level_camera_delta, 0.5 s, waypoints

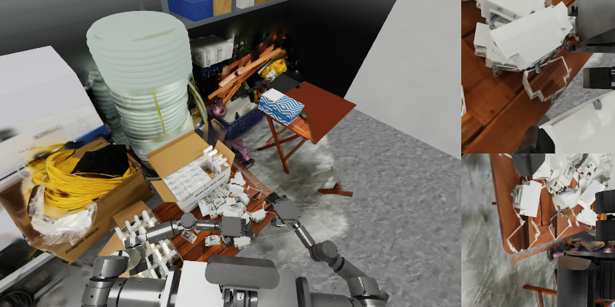R 259 1032 464, -22 94 26, -1 26 -96, 68, tips -59 -55 144, -78 -132 143, -55 -153 142, -6 -90 63. L 75 1143 355, 1 99 -14, 91 5 42, 58, tips -57 82 129, -84 174 130, -39 155 128, -11 105 33. Camera 1254, 2 77 64, 100 -3 0

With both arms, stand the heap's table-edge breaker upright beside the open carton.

R395496385543463506501i502504499m502503499r500500501 L426460498463483486497t500499501i500499500m500500500r500500499
